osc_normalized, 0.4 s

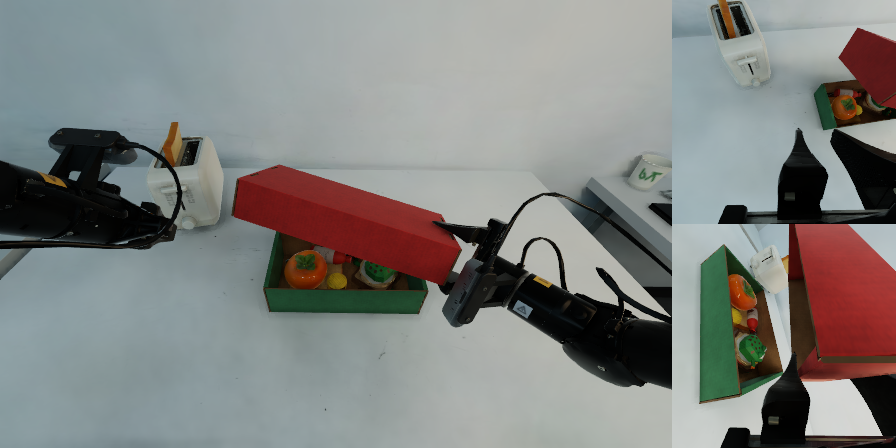R 324 -136 187, 80 59 -14, 35 -26 90, 58. L 296 272 240, 59 -12 -79, -17 -99 3, 39. Camera 15 32 512, 73 -2 -68, -1 -100 2

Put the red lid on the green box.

[0.066, -0.156, 0.005, -0.455, -0.303, -0.061, 0.06, 0.067, -0.042, -0.014, -0.124, 0.071, 0.095, 0.20]
